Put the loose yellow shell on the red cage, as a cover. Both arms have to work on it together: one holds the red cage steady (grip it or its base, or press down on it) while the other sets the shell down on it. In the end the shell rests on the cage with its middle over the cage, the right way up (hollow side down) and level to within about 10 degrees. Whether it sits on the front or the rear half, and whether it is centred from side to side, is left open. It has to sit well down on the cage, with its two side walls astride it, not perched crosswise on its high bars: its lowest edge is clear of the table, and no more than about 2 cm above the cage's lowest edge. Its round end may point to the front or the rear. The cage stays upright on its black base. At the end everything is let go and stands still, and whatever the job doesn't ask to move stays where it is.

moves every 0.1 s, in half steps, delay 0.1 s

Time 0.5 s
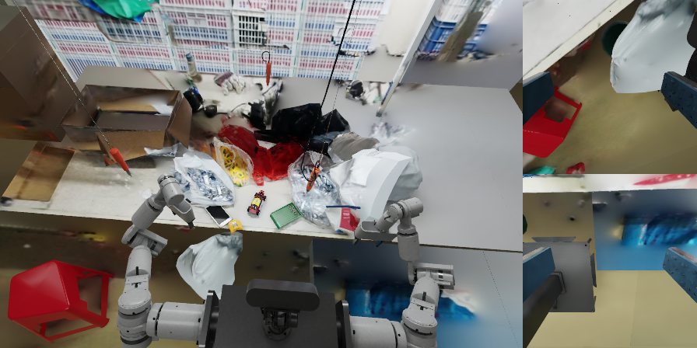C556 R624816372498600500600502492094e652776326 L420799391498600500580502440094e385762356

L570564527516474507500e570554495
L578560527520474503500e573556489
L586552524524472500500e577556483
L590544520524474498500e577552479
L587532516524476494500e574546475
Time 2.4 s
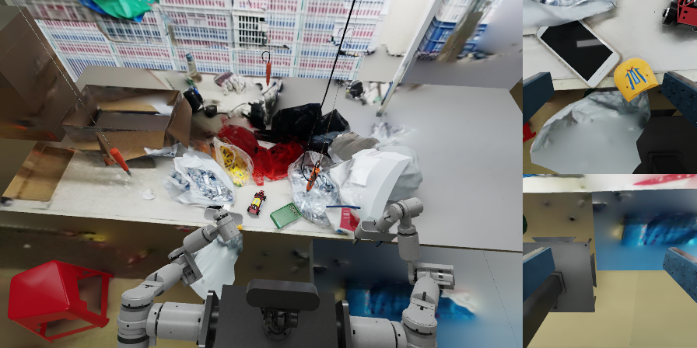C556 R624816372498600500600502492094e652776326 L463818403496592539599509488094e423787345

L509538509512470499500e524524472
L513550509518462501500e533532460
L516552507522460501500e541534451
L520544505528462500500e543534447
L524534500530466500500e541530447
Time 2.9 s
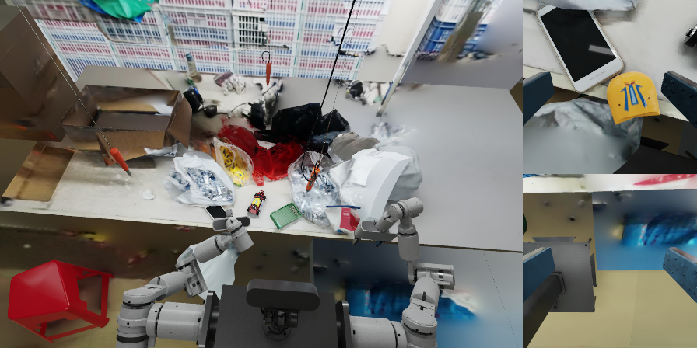C556 R624816372498600500600502492094e652776326 L466829405482585549597508522094e430794337

L526522498528474498500e537524451
L524510496524484498500e527518460
L516506495514492499500e514510475
L506502500e505504492
hold
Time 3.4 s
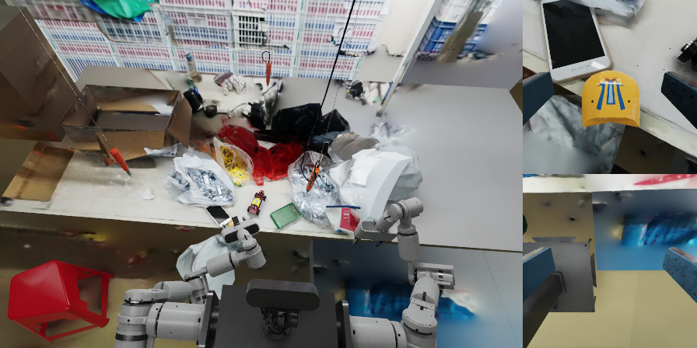C556 R624816372498600500600502492094e652776326 L471833405473574561592500540094e437799327

hold
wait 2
L502510500500500500495
L502520498500500498495
L502524498
L502526500
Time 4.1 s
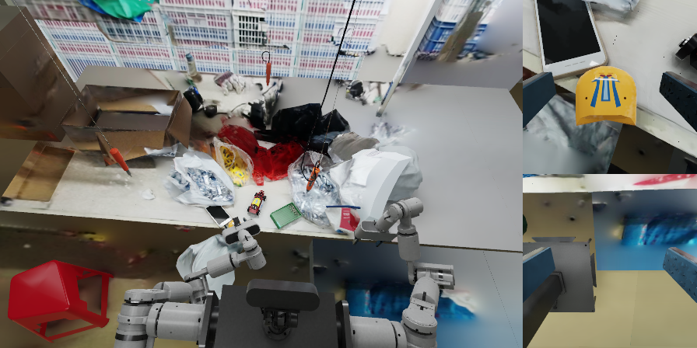C556 R624816372498600500600502492094e652776326 L472836405474574562592499540091e438799325

L500522500
L500520500e505508482
L500516500e507508482
L500512498
L500504500500500500495
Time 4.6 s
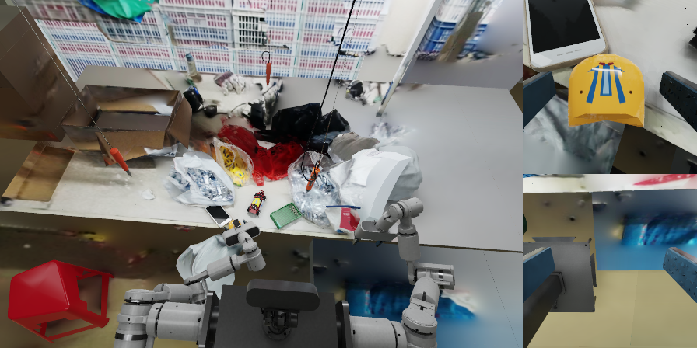C556 R624816372498600500600502492094e652776326 L472841405474574562592499540091e437801323

L500500500500500500495
L500500500500500500492
L500500500500500500492
L498500500500500500492
L500500500500500500492
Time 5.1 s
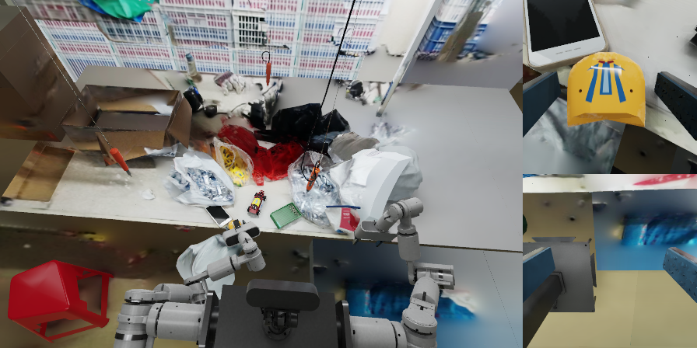C556 R624816372498600500600502492094e652776326 L472841405474574562592499540081e437801322

L500500500500500500492
L500500500500500500492
L500500500500500500492
L500500500500500500492
L500500500500500500492
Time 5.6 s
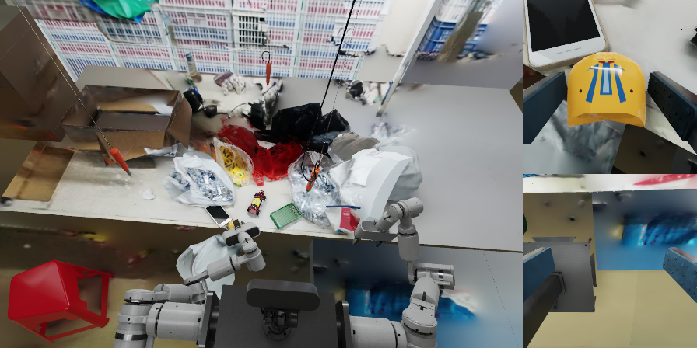C556 R624816372498600500600502492094e652776326 L472841405474574562592499540070e437801322

L500500500500500500492
L500500500500500500492
L500500500500500500492
L500500500500500500495
L500500500500500500495
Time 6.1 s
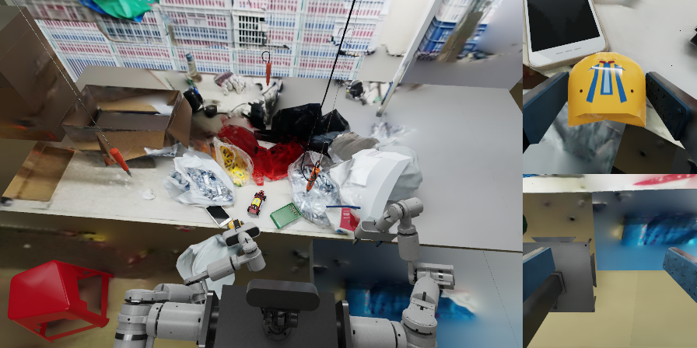C556 R624816372498600500600502492094e652776326 L472841405474574562592499540063e437801322

L500484500500500500506
L500468500
L509444511500506500500
L517424521500510500500
L531426540500518500500
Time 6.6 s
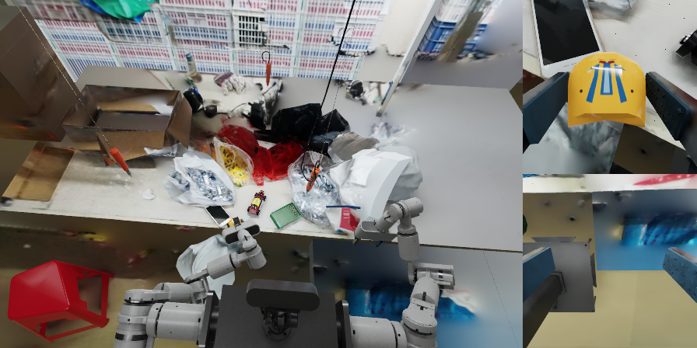C556 R624816372498600500600502492094e652776326 L473833406475575562593500537063e439799325

L542436557498528500500
L542442559498528498500
L542448557498526498500
L524470532500514500500
L505490508
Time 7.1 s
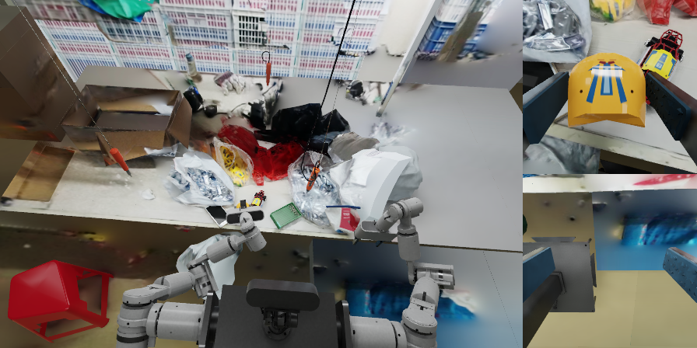C556 R624816372498600500600502492094e652776326 L483818419490576564599500515063e440790337

hold
hold
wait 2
L506502506500504500500e500496504
L523508520498512502500e497490512
L541514537498524504500e496480524
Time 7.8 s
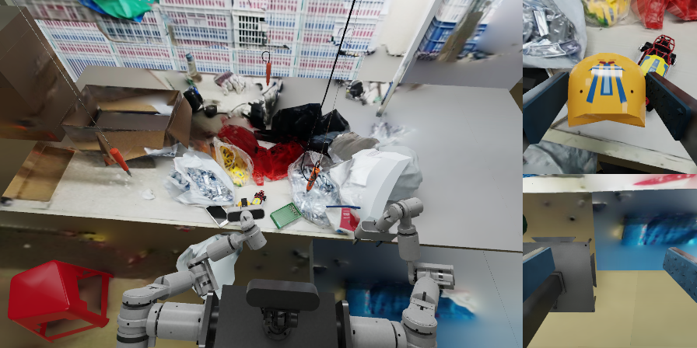C556 R624816372498600500600502492094e652776326 L485817421492576565599500512063e440788339

L553518551498532504500e492472533
L558524558496534504500e491462541
L556524560496536502500e491456543
L548520563496534500500e489454541
L540514561498528496500e489452541
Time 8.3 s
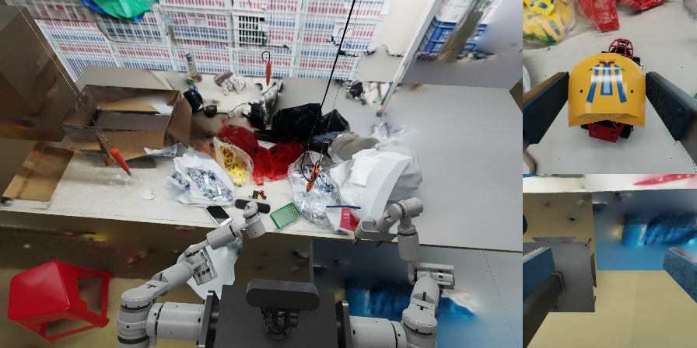C556 R624816372498600500600502492094e652776326 L499823433508577563598504483063e438781347

L530506558500522494500e488456535
L518500553500516494500e492460529
L511496541500510494500e493470520
L506496526502506496500e495482512
L503496510e494494504
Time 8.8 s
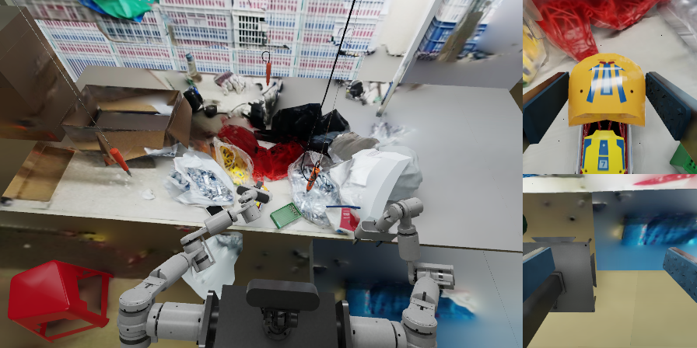C556 R624816372498600500600502492094e652776326 L506825448524577559593499464063e436770355

hold
hold
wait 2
R482510505502498500500e490506501
R431534521508490501500e464522504
R364554535516480503500e430538507
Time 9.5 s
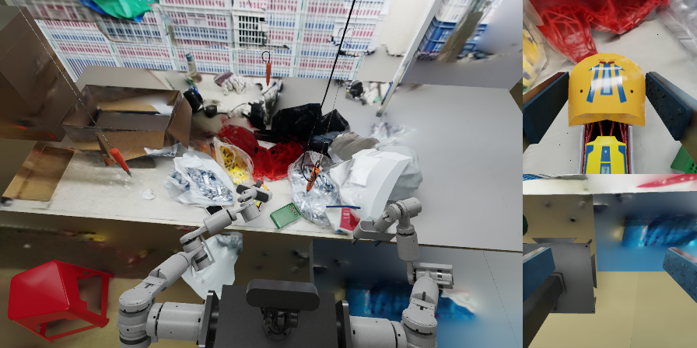C556 R620817373498600502600502494094e648778326 L506825449524577559593499463063e436769356

R300562535525472508500e402548507
R247550525533466514500e386550500
R216524503538462522500e375544494
R208490477538458530500e379534488
R237464458534464530500e393524485
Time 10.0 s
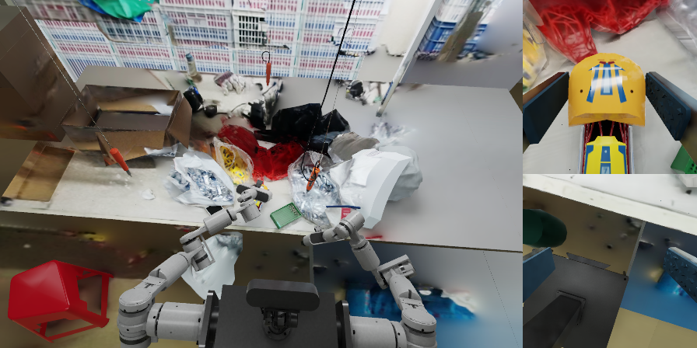C556 R558828378481594527596512525094e623788326 L506825449524577559593499463063e436769356

R290452450526472526500e413514486
R373462464515482519500e449506489
R453484485507492508500e484502495
R494496496
hold
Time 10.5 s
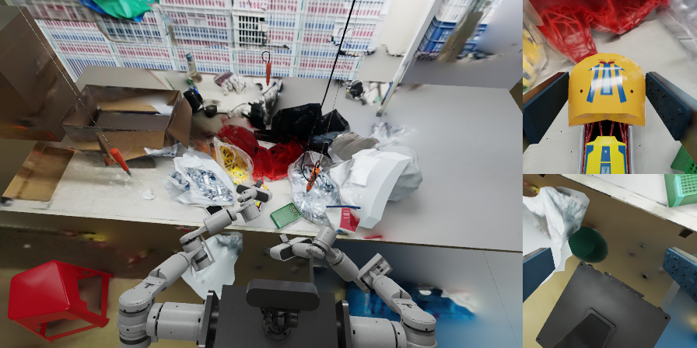C556 R521821370460584537587522544094e607792324 L506825449524577559593499463063e436769356

hold
hold
R496502506500502500500e498500500
R492508525504508502500e496498502
R485512547508516503500e492494507
R478516568512520503500e487488511
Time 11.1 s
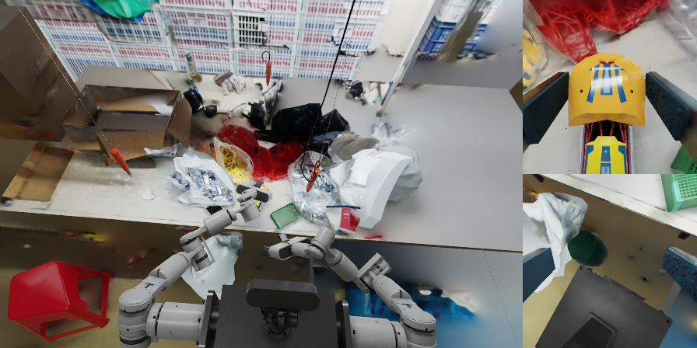C556 R520822374461582541588522541094e606791324 L506825449524577559593499463063e436769356

R474518584518522503500e483486513
R472518594522524505500e481484515
R471514602528520506500e481480517
R471508604534516504500e481480517
R469502600538510503500e477478518
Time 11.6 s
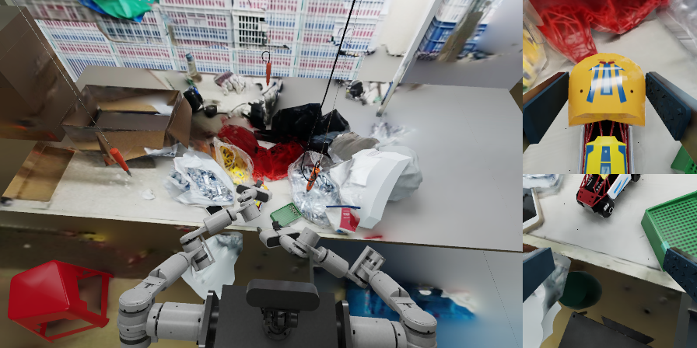C556 R513827399468569565595520525094e602787328 L506825449524577559593499463063e436769356

R462496593540500503500e479476517
R459490581540492501500e479476517
R456488565538486499500e479476515
R457492549534480498500e481478515
R458498535528478496500e485478513
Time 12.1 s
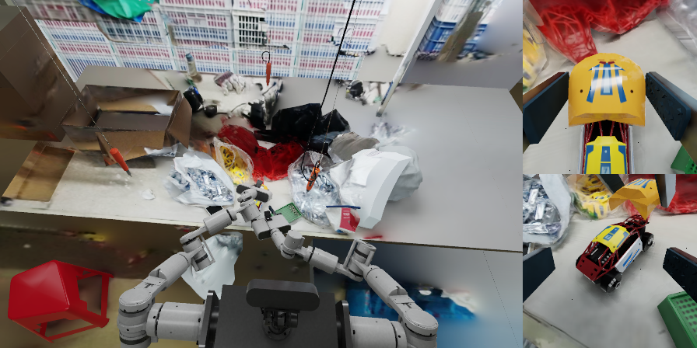C556 R502826421463541583593512535094e596781332 L506825449524577559593499463063e436769356

R466504524520478495500e485480511
R471504514516480493500e489484509
R481506509512486493500e490488507
R488504503506490496500e494492502
R496500500e500498502
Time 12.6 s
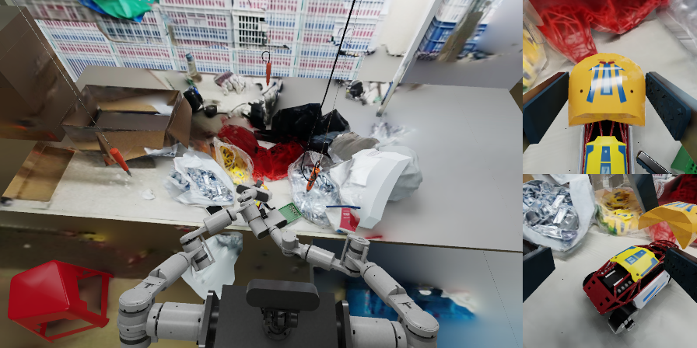C556 R495827426451530582586501551094e593777334 L506825449524577559593499463063e436769356

hold
hold
hold
hold
R500500502500502500460 L500502498
R500502502500502500460 L500504500
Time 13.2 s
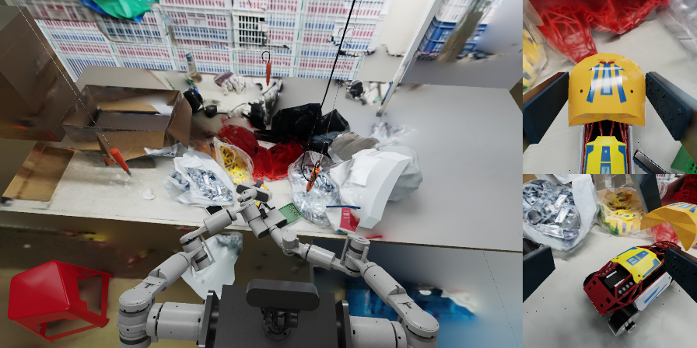C556 R495827426450530581585501552094e593776335 L506825449524577559593499463063e436769356

R500504500500500500460 L500506500
R500502502502500500460 L500506500
R500504502502500500460 L498504500
R500504500500500500460 L500504498
R500502500500502500470 L500504500
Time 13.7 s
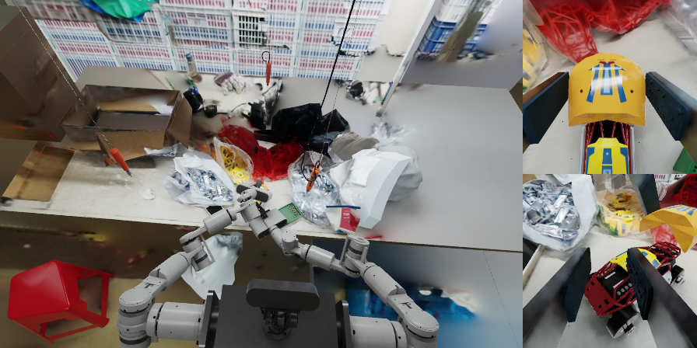C556 R495827427450529582585499552030e592777334 L506825449524577559593499463063e436769356

R500504502500502500484e497514488 L500506500
Re499514488 L500506498
R502504500 L500504498498502500500
R500504500 L500504500
R500504500 L500506500
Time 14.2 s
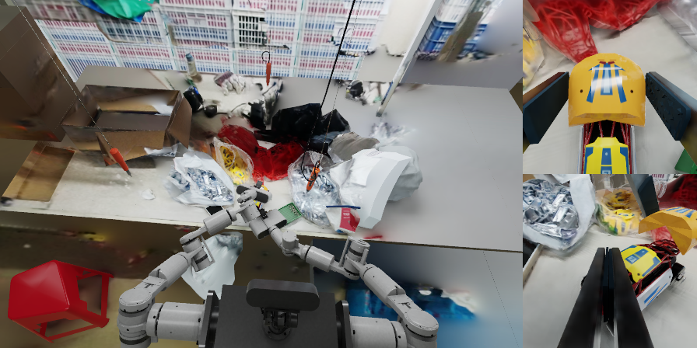C556 R495828427451529582586500551000e592779333 L506827449525577559593499462063e436770356

R500504500 L500504500
R500504502 L500504500
R500504500 L500506500
R500504500 L500506500
R500504500 L500504500
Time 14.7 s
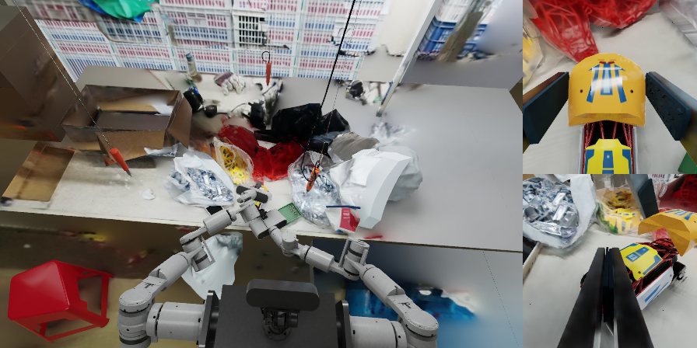C556 R495829427451529582586499552000e591779332 L506828449525577558593499462063e436770356

R500504500e497512490 L500504500
R500504500e497514488 L500504500
R502508500 L500504498
R500506500 L500504498
R500506500 L500506500
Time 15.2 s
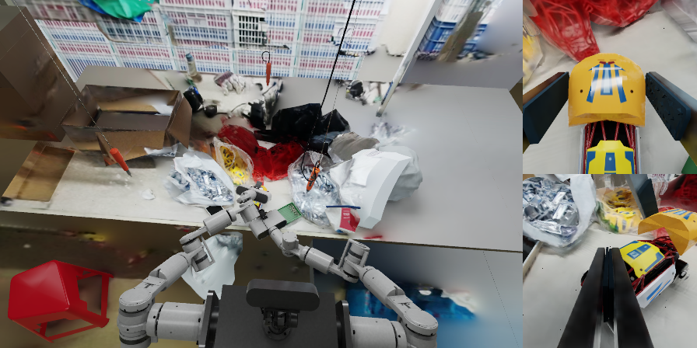C556 R495830427451529582586500552000e591781330 L505829449524577559593499462063e436770355

R500506500 L500506500
R500506500 L500504500
R500500500
R500500500
hold
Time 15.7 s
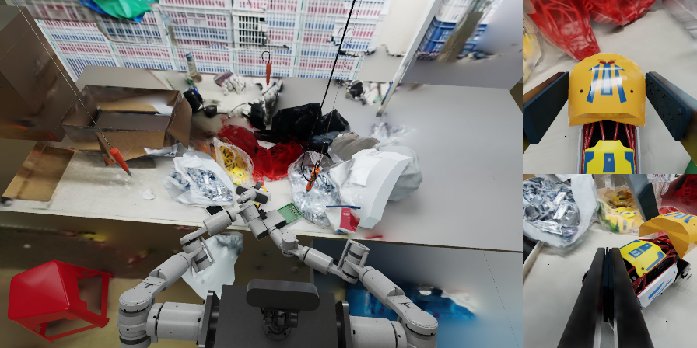C556 R494830427450529582586500552000e590781330 L505830449524577559593499462063e436770355

hold
hold
R500502500
hold
hold
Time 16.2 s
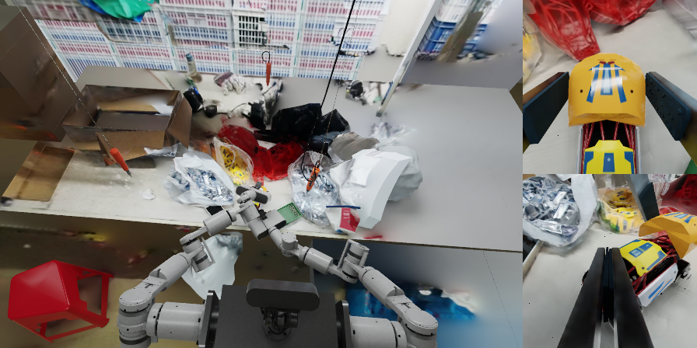C556 R494830427450529582585500552000e590781330 L505830449524577559593499462063e436770355

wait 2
L500502500
L500504500
L500504500
L502504500
L502504500
L500506500
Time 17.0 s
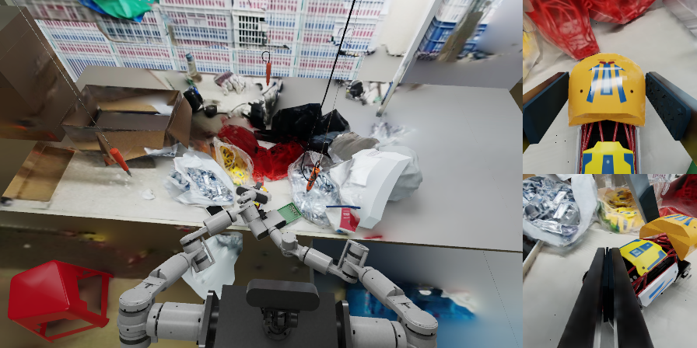C556 R494830427450529582585500552000e590781330 L506831449525577559593499462063e436770355

L500506498
L500504498
L500504500
L500506500
L500506500
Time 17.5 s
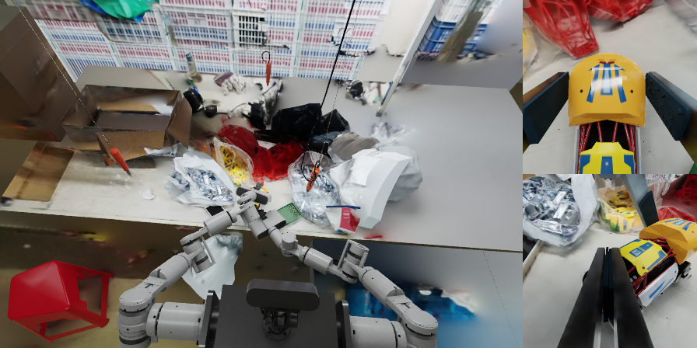C556 R494830427450529582585500552000e590781330 L506832449525577559593499463063e436771355

hold
L500502500
L500504500
L500506500
L500506500
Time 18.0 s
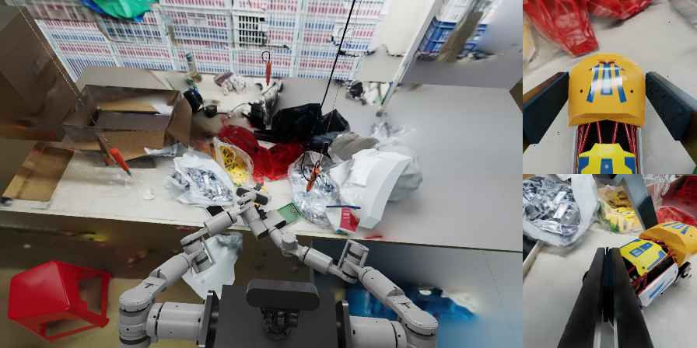C556 R494830427450529582585499552000e590781330 L506833449525577559593499463063e436771355

L500504500
L500504500
L500506500
L500506500e504510494
L500506500
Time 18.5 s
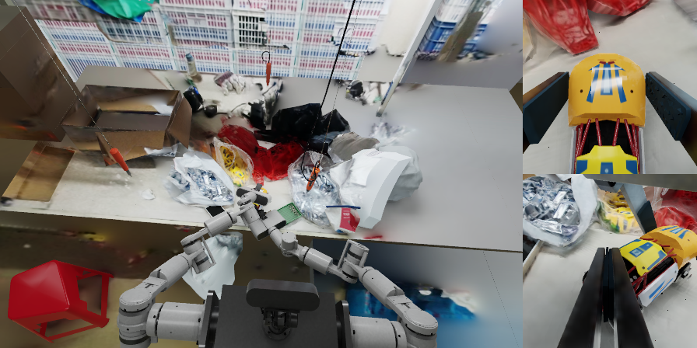C556 R494830427450529582585500552000e590781330 L506834449525577559593499462063e437771354

L502506500
L500504500
hold
hold
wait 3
L500502500502500500523
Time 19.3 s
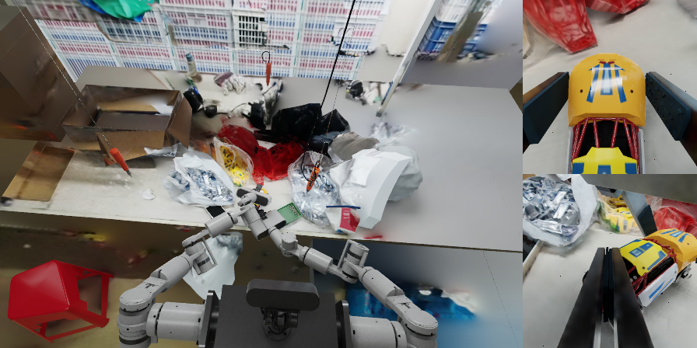C556 R494830427450529582585500552000e590781330 L506835449525577559593499462063e438772354

L500502500502500500523
L500500498500500500514
hold
hold
hold
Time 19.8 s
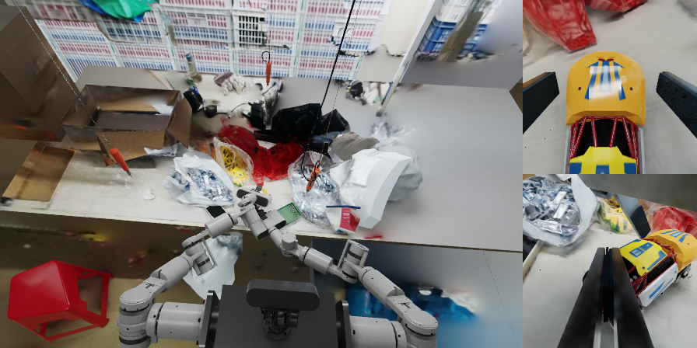C556 R494830427450529582585500552000e590781330 L506836449525577559593499462086e437773353

hold
L500486500
L500472500
L494448496
L487428491
L468424472
L449424455
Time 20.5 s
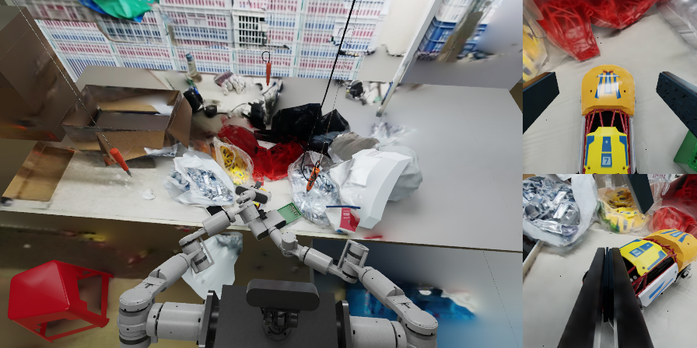C556 R494830427450529582585500552000e590781330 L505826447525577559593499462086e435772355

L443436456
L445450456
L468476474
L492498495
hold
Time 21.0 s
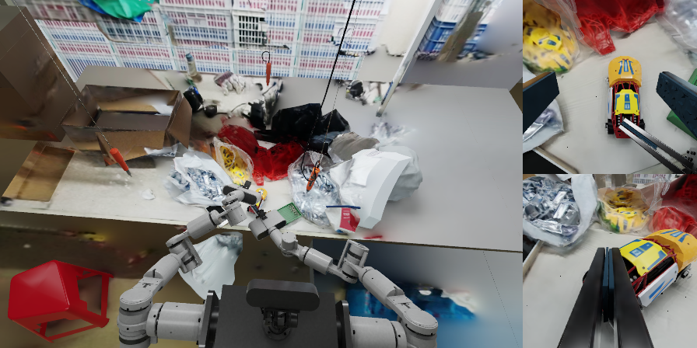C556 R494830427450529582585500552000e590781330 L493809438524577560593500462086e421775355

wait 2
R500490500
R500478500
R521458485
R542442469
R554452464
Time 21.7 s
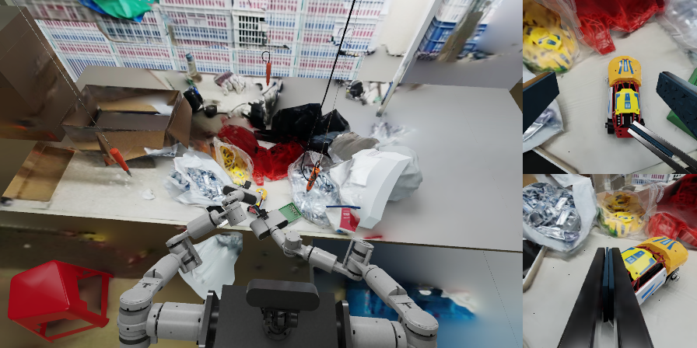C556 R496826425451529582586500552000e595780332 L493809438524577559593500462086e421775355

R554456462
R531476480
R508496497
hold
hold
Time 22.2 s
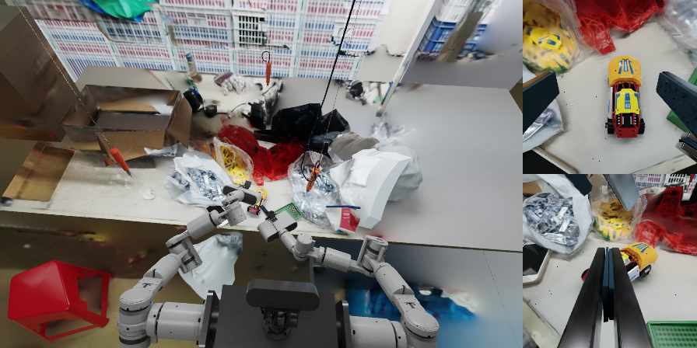C556 R505817419451529582586501551000e610779335 L493809438524577559593500462086e421775355

hold
hold
hold
hold
hold
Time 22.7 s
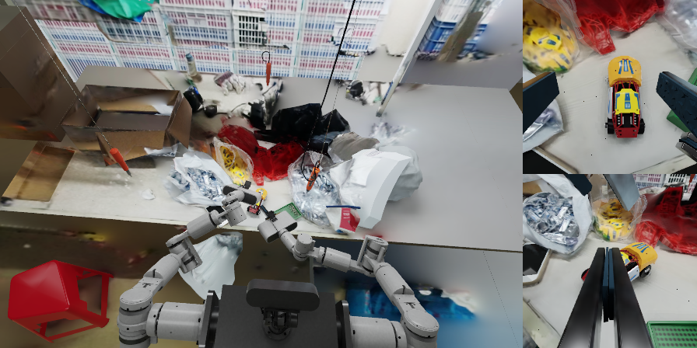C556 R505817419451529582586500551000e610779335 L493809438524577559593500462086e421775355

hold
hold
hold
hold
hold
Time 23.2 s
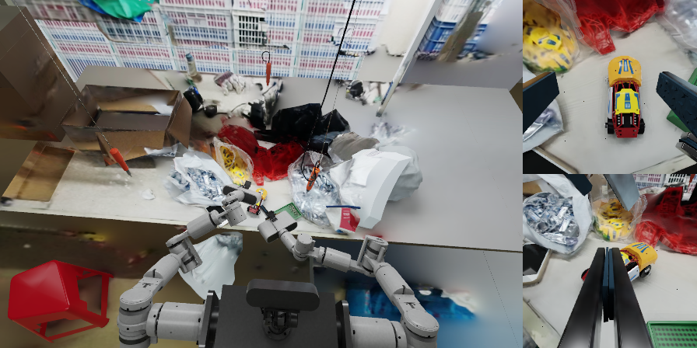C556 R505817419451529582586500551000e610779335 L493809438524577559593500462086e421775355

done
